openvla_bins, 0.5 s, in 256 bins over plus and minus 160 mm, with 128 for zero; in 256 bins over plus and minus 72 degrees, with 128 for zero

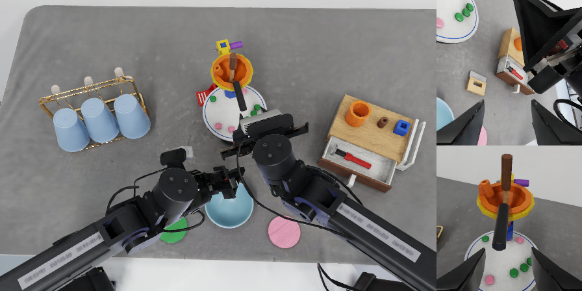R 70 -60 776, -24 -68 69, 96 -29 5, 41. L 28 54 755, 69 -32 65, 64 -15 -76, 42. Camera 976, -2 -37 -93

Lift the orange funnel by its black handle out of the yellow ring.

117 127 127 132 126 132 116 128 128 128 128 128 128 119
